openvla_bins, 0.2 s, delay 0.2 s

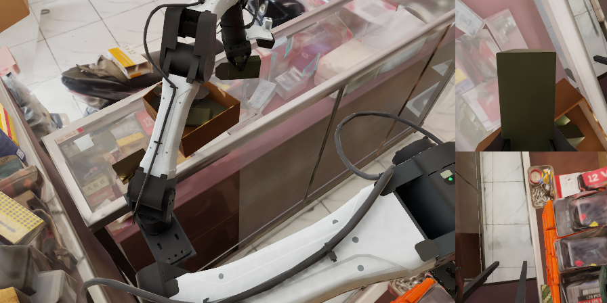R 261 112 463, 41 29 86, 52 70 -49, 98. L 34 -246 1010, 16 58 80, 16 78 -60, 22. Camera 957, 0 -56 -83

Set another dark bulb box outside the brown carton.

128 128 128 128 128 128 255 125 155 154 117 123 126 44
